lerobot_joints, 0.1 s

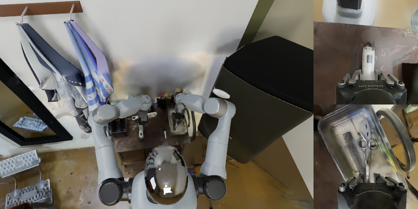R joints -130 -78 55 79 -156 -31 42, 527 -164 42, -5 2 -100, -39 -92 0, 23. L joints 143 74 -75 -73 -17 -38 66, 485 121 30, -21 12 -97, -7 99 13, 36. Camera -140 37 1277, 57 -3 -82, -6 -100 0
{"right_j1.pos": -129.9, "right_j2.pos": -78.3, "right_j3.pos": 55.2, "right_j4.pos": 79.0, "right_j5.pos": -155.6, "right_j6.pos": -30.5, "right_j7.pos": 41.7, "right_grip.pos": 22, "left_j1.pos": 143.3, "left_j2.pos": 73.8, "left_j3.pos": -75.4, "left_j4.pos": -73.4, "left_j5.pos": -17.0, "left_j6.pos": -38.3, "left_j7.pos": 66.2, "left_grip.pos": 35}

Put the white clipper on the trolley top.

{"right_j1.pos": -130.4, "right_j2.pos": -78.5, "right_j3.pos": 55.4, "right_j4.pos": 78.1, "right_j5.pos": -155.9, "right_j6.pos": -31.6, "right_j7.pos": 41.8, "right_grip.pos": 23, "left_j1.pos": 143.6, "left_j2.pos": 73.7, "left_j3.pos": -75.9, "left_j4.pos": -73.3, "left_j5.pos": -16.9, "left_j6.pos": -38.1, "left_j7.pos": 66.3, "left_grip.pos": 0}
